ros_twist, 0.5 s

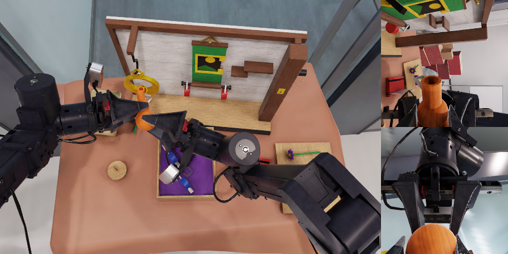R 367 78 240, 29 92 27, -8 -26 96, 42. L 391 92 246, 24 -94 -24, -8 -27 96, 26. Camera 126 -3 813, 37 0 -93, -3 -100 -1

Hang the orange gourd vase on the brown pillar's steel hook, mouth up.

right_twist: {linear: {x: 0.001, y: 0.000, z: 0.002}, angular: {x: 0.00, y: 0.00, z: 0.00}}
right_gripper: {position: 0.055}
left_twist: {linear: {x: 0.000, y: -0.001, z: -0.001}, angular: {x: 0.00, y: 0.00, z: 0.00}}
left_gripper: {position: 0.000}
